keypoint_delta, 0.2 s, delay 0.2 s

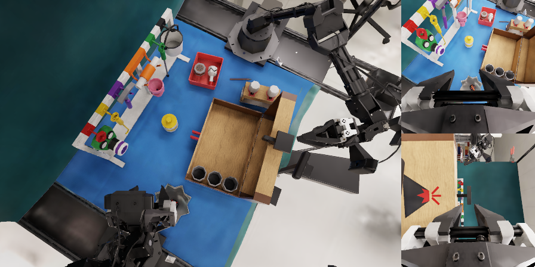R 278 601 146, -99 -3 -16, 3 -100 -2, 27. L -128 609 12, 0 71 71, 100 -1 2, 59. Camera 891, 0 97 25, 100 0 0

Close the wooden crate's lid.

R488499498499504499499495499 L500500500504500500495500500
